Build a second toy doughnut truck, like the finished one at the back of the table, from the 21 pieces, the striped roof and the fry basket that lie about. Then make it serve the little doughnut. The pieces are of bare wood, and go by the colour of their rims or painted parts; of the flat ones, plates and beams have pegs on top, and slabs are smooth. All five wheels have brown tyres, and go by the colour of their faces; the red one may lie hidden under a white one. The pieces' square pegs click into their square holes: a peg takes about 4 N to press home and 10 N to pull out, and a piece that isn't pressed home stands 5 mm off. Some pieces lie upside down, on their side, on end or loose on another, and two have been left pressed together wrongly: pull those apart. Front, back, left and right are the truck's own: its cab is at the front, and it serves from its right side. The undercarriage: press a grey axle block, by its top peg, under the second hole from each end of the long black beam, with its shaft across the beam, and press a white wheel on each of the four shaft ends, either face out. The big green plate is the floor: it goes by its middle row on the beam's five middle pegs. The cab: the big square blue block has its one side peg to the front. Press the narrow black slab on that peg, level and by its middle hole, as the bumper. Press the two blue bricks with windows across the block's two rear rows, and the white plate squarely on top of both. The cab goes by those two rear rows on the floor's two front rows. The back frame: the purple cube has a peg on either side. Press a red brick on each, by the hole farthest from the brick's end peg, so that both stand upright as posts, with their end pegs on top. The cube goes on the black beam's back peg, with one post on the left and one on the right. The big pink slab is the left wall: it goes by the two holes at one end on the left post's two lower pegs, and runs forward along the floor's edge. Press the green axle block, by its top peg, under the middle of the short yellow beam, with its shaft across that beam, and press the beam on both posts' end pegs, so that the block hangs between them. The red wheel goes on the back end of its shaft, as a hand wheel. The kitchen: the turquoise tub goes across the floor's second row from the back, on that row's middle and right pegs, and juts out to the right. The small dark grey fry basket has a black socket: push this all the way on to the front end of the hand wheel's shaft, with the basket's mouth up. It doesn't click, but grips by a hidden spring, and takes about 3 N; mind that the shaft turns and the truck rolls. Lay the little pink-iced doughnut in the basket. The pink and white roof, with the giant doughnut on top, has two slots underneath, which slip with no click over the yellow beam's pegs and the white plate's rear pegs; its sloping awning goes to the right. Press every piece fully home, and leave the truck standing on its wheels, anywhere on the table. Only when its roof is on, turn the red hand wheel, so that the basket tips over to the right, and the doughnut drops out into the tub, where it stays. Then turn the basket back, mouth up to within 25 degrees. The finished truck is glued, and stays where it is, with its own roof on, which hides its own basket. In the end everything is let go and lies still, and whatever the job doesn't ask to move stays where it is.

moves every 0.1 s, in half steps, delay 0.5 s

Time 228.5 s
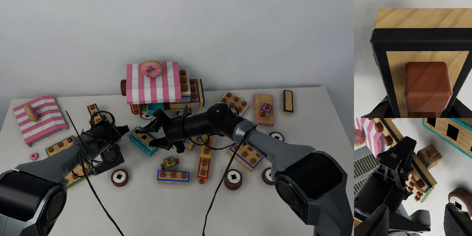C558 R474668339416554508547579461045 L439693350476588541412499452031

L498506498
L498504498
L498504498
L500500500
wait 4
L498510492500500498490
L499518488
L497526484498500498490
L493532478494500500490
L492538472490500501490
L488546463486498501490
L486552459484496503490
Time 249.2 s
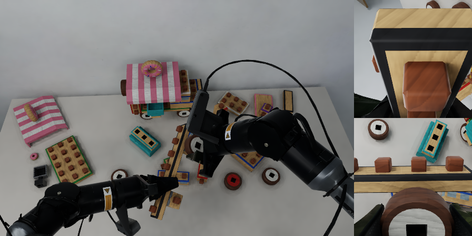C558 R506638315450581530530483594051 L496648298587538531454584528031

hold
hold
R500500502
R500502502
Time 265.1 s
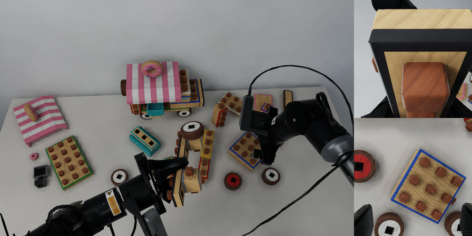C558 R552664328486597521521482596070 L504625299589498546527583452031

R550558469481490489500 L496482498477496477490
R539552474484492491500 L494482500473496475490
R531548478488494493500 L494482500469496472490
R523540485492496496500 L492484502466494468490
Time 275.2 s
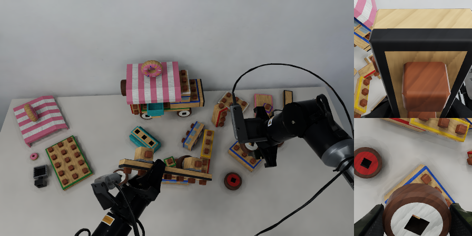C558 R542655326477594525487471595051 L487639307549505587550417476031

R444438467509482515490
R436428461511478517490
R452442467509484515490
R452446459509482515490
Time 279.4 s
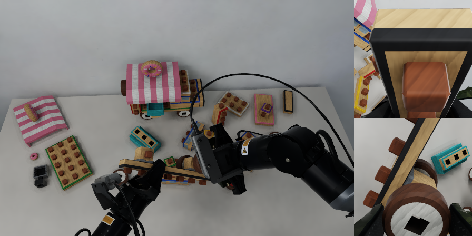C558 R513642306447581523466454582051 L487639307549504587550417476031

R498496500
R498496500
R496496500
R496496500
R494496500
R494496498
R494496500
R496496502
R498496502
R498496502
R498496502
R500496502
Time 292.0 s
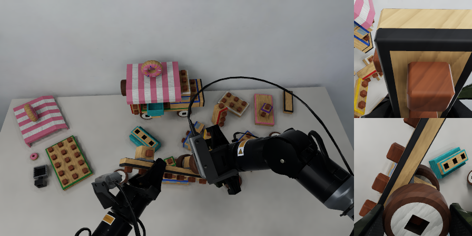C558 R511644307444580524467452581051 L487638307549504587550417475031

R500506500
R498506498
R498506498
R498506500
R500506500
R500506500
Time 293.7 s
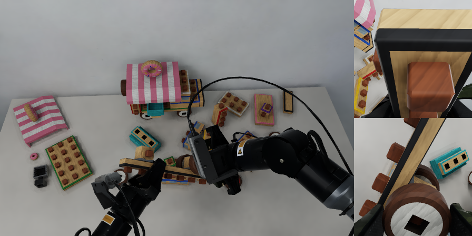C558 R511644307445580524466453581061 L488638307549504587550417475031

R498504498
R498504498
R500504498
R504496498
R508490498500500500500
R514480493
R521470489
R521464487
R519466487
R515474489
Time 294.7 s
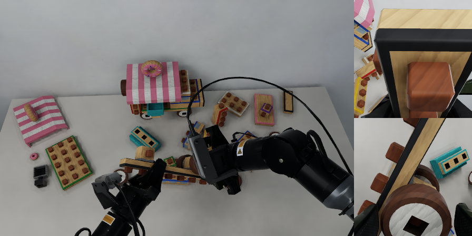C558 R511645307445580523466453582061 L488638307549504587550417475031

R513480491
R510488493 L502504504494500496490
R506492494 L502510508488498491490
R504494496 L505520514475496483490
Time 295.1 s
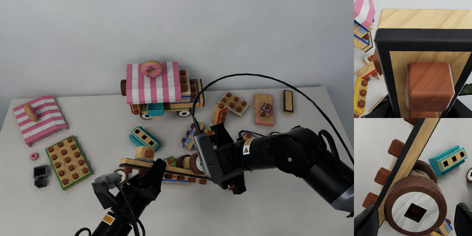C558 R514640306445580524467453582061 L487638307549504587550417475031

R504494496 L507530520465494478490
R504494496 L509540524457492476490
R504494496 L511544523455492474490
R504494496 L511546521455492474490
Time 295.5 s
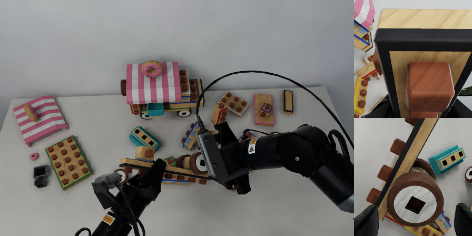C558 R515639305445580524467453582061 L487638307549504587549416476031

R504494496 L511544519457492472490
R502494496 L513544517457492472490
R502496498 L513542515457490472490
L515540515457490472490
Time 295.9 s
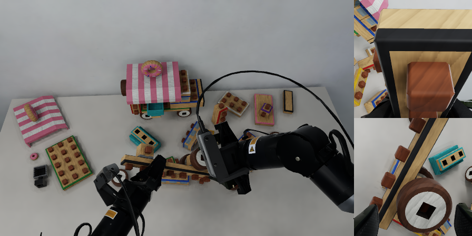C558 R515639306445580524467453582061 L488641310546513588538408494031

L513538513458490470490
L515538511458490470490
L518536509458490470490
L518536507458490470490
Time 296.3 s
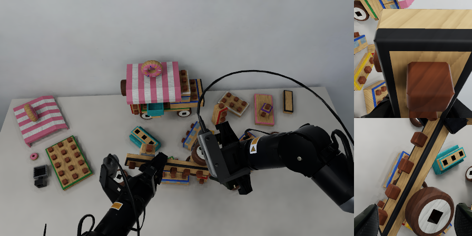C558 R515638305445580523466453582061 L489647313545524586522404516031

L520534507458490468490
R502502504502506498500 L520532505460490468490
R503506510506510496500 L520528505460490470490
R505508520516516493494 L518526503465492474490
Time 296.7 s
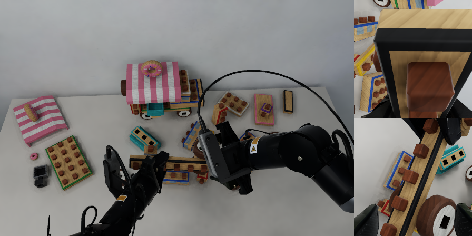C558 R515638305445580523466453582061 L491651315544535582502408539031

R503510528526522493494 L518522503469492476490
R496520530534522496491 L514520501475494483490
R490526530538520500494 L514516501479496487490
R481530517534512504493 L510514499484498491490
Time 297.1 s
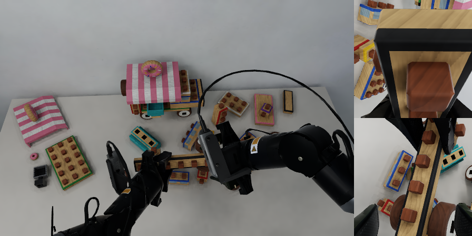C558 R516638306447580526468452582060 L494654316546543578484418555031

R476528507528504507495 L508514498490500495490
R474524499522498507500 L506514498492500498490
R476518495518496507500 L506512498494502500490
R478514497514496507500 L506512498
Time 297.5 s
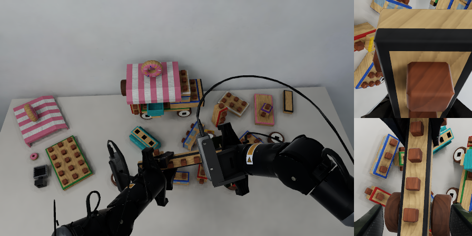C558 R516642309454576545474440576050 L495655316547547575475426562031

R480512501510496507500 L504512498
R480512501506496504500 L504512498
R482512501504496504500 L504512498
R482516501 L506512498494502500490
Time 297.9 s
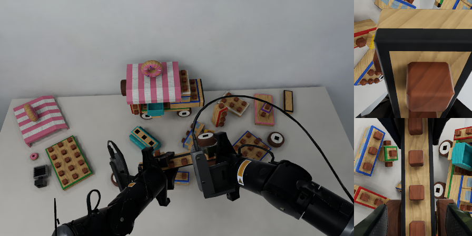C558 R514646310453570553476432569047 L495656316547547575473428563031

R482520503 L506512498494502500490
R486518503 L504510498
R488514499 L504508498
R490510499 L504506498
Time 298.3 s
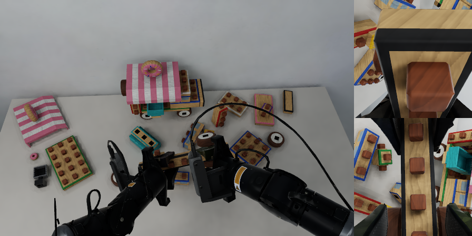C558 R512647310451567555477429566047 L495656316547547575473427563031

R490510497 L504506498
R492510498 L504506498
R492510498 L504506498
R492510498 L504508498
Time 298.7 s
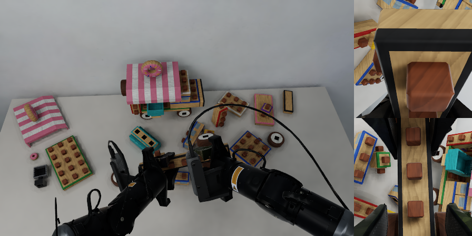C558 R511648311450567555477428566047 L496656316547548574472428564031

R492510498 L504506500
R490510497 L502504500
R492510498
R492510498
R490510497
R490510497
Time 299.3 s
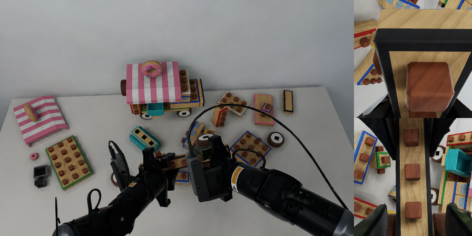C558 R511648311450567555477428566047 L496657315547549573473429565031

R492510498
R490510497
R490510497
R490510497
R492510498
R492510498
R492510498
R494508498
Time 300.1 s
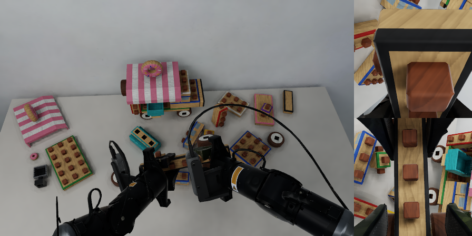C558 R511648311450567556477428566047 L496657316548549573473429565031

R494508498
R494508498
R494506498
R494506498
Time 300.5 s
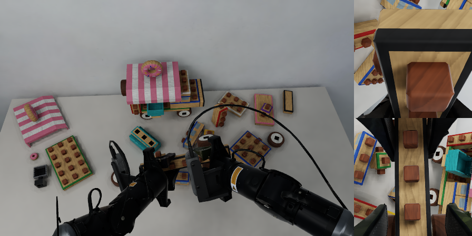C558 R511648311450567555477428566047 L496657316548549573473429565031

R492510500
R488514501
R482522507502496500500
R477526509
R482522505
R484520507
R484518507
R484518507
R488514505
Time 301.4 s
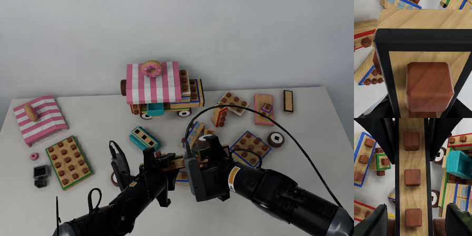C558 R509651312450567555477428565047 L496657316548549573473429565031

R488512505
R488514507
R488512505
R488510505
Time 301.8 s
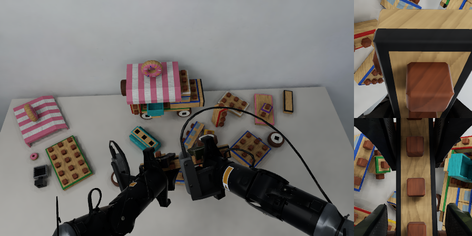C558 R507653313450567555476428565047 L496657316548549573473429565031

R490508505
R492506504
R494504504
R494502502500498502460
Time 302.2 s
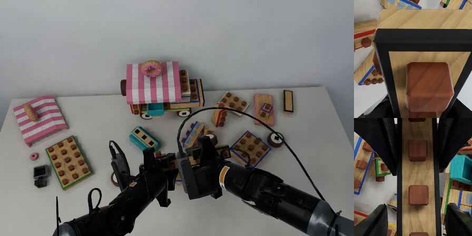C558 R506655314450567555476428565047 L496657316548549573473429565031

R496502502500498502460
R496502502500498502469
R496502500500498502469
R496502500500498502470
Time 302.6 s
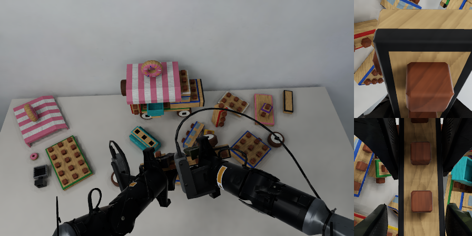C558 R506655315450567555476428565039 L496657315548549573473429565031

R496502500
R496502500
R496502500
R496502500
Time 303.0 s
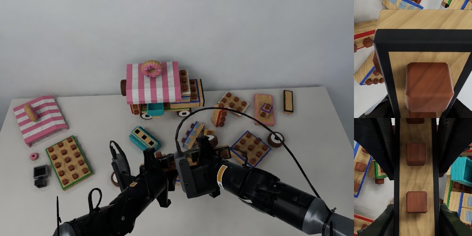C558 R506655315449567555476428565031 L496658315548550573473430566031

R496502500
R496502500
R496502500
hold
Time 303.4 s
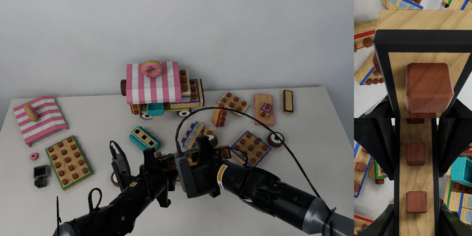C558 R506655315449567555476428565031 L496658315548550573473430566031

hold
R498502498
R498502498
hold
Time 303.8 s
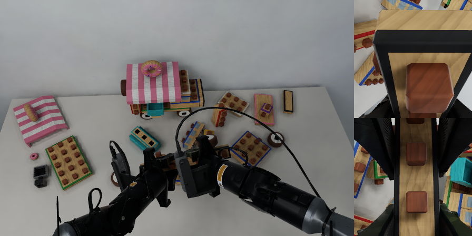C558 R505655315449566555476428565031 L496657316547549573473429565031

hold
R498502498
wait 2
L500500500500500500515
L500500500500500500515
L500500500500500500513
R498496502
R500494502
R500494502
R498494502
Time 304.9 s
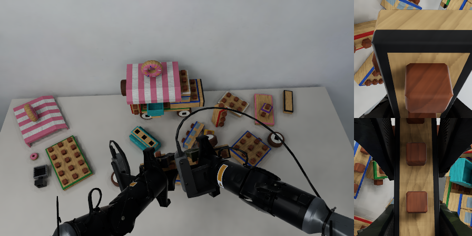C558 R505656315449567554476428565031 L496657316547549573472429565044

R498494502
R500494502
R500494502
R498494502
R498494502 L496500494
R500494502 L493496488
R500494502 L487492479
R500496502 L482488471
L482488471
L481490473
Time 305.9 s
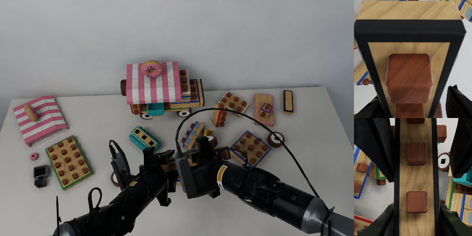C558 R505656315449567554476428565031 L496657316547549573473429565045

R502496502 L487496479
R502496502 L489498483
L485484481500500496500
L479470475503502490500
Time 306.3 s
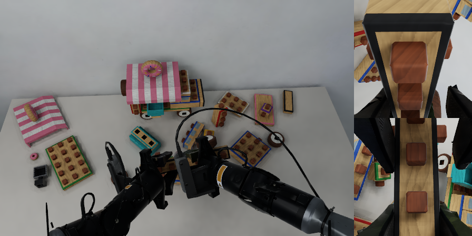C558 R505656315448566554476428565031 L494654313548548573473428564045

R502496500 L470454466507502484500
L464446460509504480500
R502496502 L460444456511504479500
R500496502 L462444454511506477500
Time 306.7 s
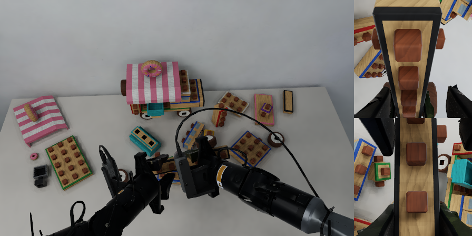C558 R505656315448566554476428565031 L491650310548546574472428563045

R500496502 L465446450511508477500
R500494500 L467444450513510477500
R500494500 L480466463507510484500
R500494502 L492464464509514488500
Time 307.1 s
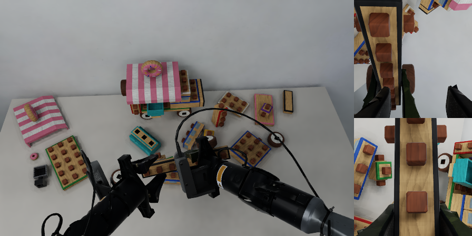C558 R505657315449567554476428565031 L485639305553534577464427557045

R500496502 L500452458513520489500
R500496502 L500454462513518489500
R503492512508498498490 L521470449508528492500
R509490524516496497490 L543482438504538498500
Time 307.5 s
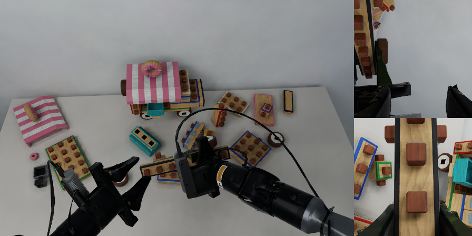C558 R505657315449567554476428565031 L479629299558521579456427552045

R507490522516496497490 L541496448498534500500
R526492535521496487490 L543494442498536500500
R548498547525498479490 L546486432500540500500
R542500540519500483490 L535486446500532498500
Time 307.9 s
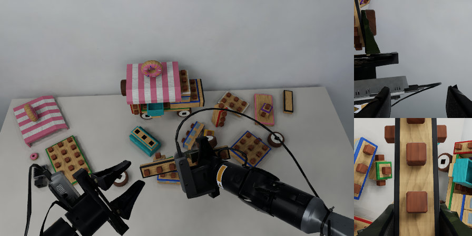C558 R505656315449567554476428565031 L478621293566510575456425550045

R520484533523494491490 L518460467512522501500
R498468530528486501490 L503436486524512503500
R491466524524486505490 L496434494524506501500
R471454512523480515490 L485428509530498506500
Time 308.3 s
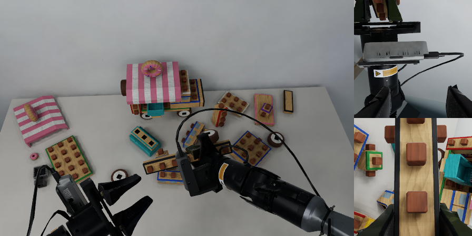C558 R509656320452564560469424557031 L484620285578511561466425556045

R456444502523476523490 L479420523534490510500
R444432493524472529490 L470412534537484514500
R441424487526470531490 L468416540537482518500
R459438488529472522490 L473442557527480521500
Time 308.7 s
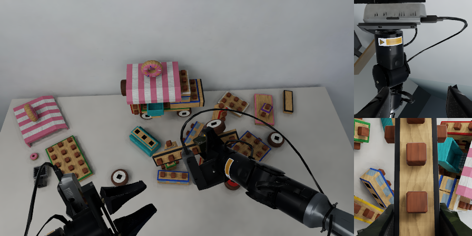C558 R512653326451558565463419545031 L486612281583506555471419552045

R478452493527474511490 L480464571517480525500
R494468496524480505490 L490484566509484521500
R506484496522482495490 L496508570499484516500
R514498497521484487490 L500526574493484512500
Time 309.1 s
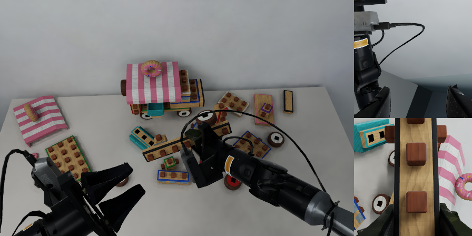C558 R503645326436544563469410530031 L480597286577497563473408529045

R520502499521484485490 L500534580489484509500
R521506491523478483490 L490528584490478503500
R519508483523472481490 L482522583492474502500
R516512469521466481490 L478514569496476498500
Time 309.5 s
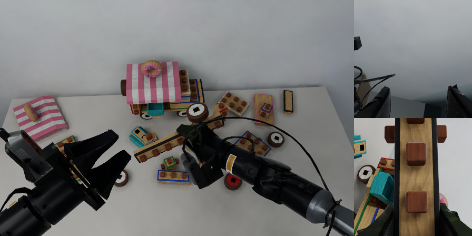C558 R501641326427533559469406514031 L477592296570499572480404518045

R512514461519464483490 L479510557498480498500
R510516456513466487490 L498522542494492502505
R508514458509470488490 L514536535488500507505
R508508466504478492490 L526558533479508513512
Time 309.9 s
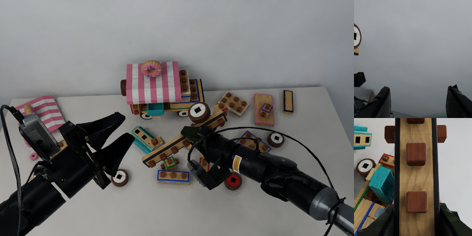C558 R505644325424536554456410497031 L475598310560506580482404521045

R507504474502484496490 L534574532473512519510
R507502480500490498490 L535572526475512517505
R505498488 L531580524473512519510
R502496492 L527584523471512520510
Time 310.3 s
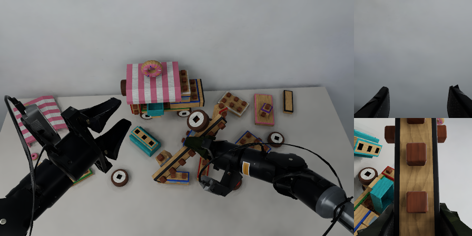C558 R506647321418539543451415483031 L474600316555508583483404521049

R502494496 L523576519471512516505
R504494498 L517584519469510518500
R504494498 L513590517467508518500
R502494498 L511580515469506516500
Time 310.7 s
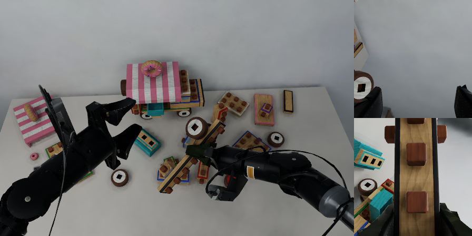C558 R507648317416541537449417478031 L478612320558524578494406534063

R502494498 L503584512469506518500
R502494496 L499588510467506520500
R502494496 L498580508471504518500
R502494498 L494584506469502518500
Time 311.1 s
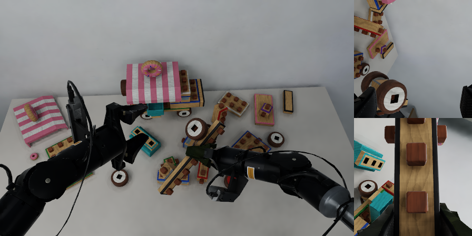C558 R507648317416541537449417478031 L481624323558542570507412547068

R502494498 L488588503467502520500
R502494498 L488576503469500518500
R502494496 L482580499467500520500
R502494496 L476584499467498520500
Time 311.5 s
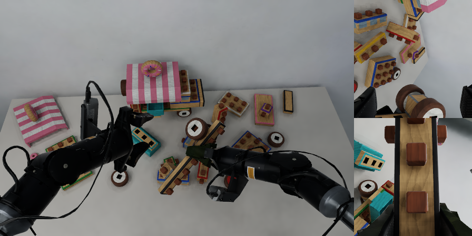C558 R507648317416541537449417478031 L481638325555558560519421559068

R502494498 L478574497471498518500
R502496498 L472576495469496520500
R502496498 L468578492467496522500
R502496498 L470566494471496518500
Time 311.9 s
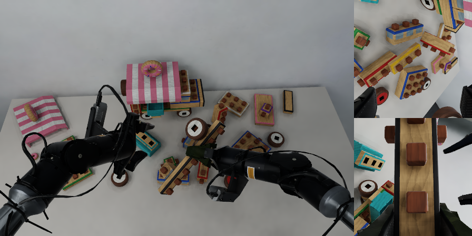C558 R507648317416541537450417478031 L479649325548572550528433569068

R502496498 L464570490469494522500
R502496498 L459574488467494524500
R502496498 L463562488471494520500
R502496498 L455564486469492522500
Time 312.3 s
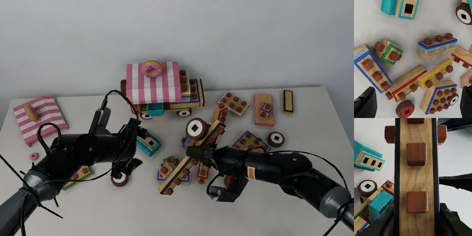C558 R507648317416541537450417478031 L475661324538584539535448578068

R502496498 L451566483469492526500
L459556486473492521500
L457552484473492523500
L457546484475490521500
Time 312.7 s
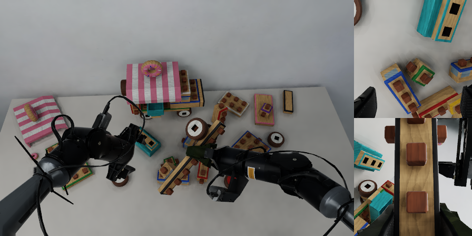C558 R507648317416541537450417478031 L468671323526593527539464585068

L459544484475490521500
L467534484481492515500
L473530487483494513500
L479528489485494511500
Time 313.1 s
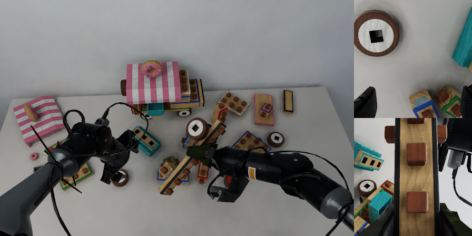C558 R507647317416540537450416478031 L461680321513598515541481589068

L481528489487494509500
L481526489488494507500
L483524489488494507500
L487526489490494505500
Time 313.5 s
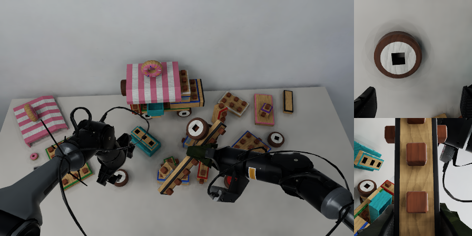C558 R507647317416540537450416478031 L457684320506599508540490591068

L491526489492494504500
L493524490492494504500
L493522490492494504500
L493520490494494502500
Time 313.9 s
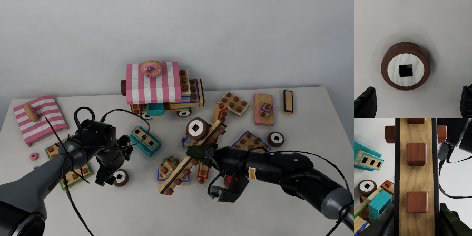C558 R507647317416540537450416478031 L455687320502600505540495591068

L495516490494496502500
L495514490494496502500
L495514490494496502500
L495512490494496502500
